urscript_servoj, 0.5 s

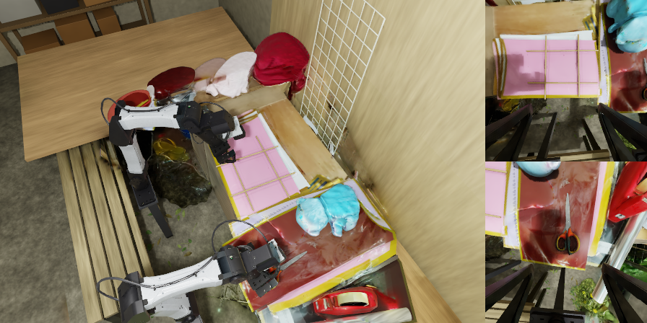R joints -6 69 62 -60 -5 -11, 272 -293 187, 41 5 -91, 11 -99 0, 98. L joints -28 94 100 -70 -11 -22, 349 125 262, 46 -4 -89, -7 -100 1, 97. Camera 107 -501 1195, 24 50 -83, 90 -43 0
servoj([-0.1068, 1.2042, 1.0853, -1.0411, -0.0919, -0.1939]) # right
rq_move(1) # right
servoj([-0.4947, 1.6464, 1.7450, -1.2265, -0.1852, -0.3898]) # left
rq_move(2) # left

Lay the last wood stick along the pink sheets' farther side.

rq_move(0) # right
servoj([-0.4935, 1.6566, 1.7587, -1.2407, -0.2052, -0.4088]) # left
rq_move(0) # left
